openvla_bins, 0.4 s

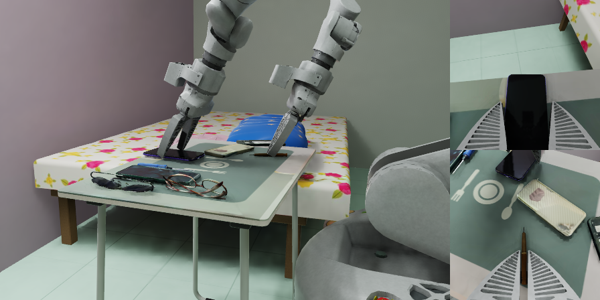R 124 0 1043, -46 87 18, -2 -21 98, 9. L -135 -4 1034, -43 81 39, 44 -19 88, 79. Camera 235, 1 -98 -21

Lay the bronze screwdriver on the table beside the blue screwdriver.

133 129 129 128 128 127 0 128 128 128 128 128 128 168
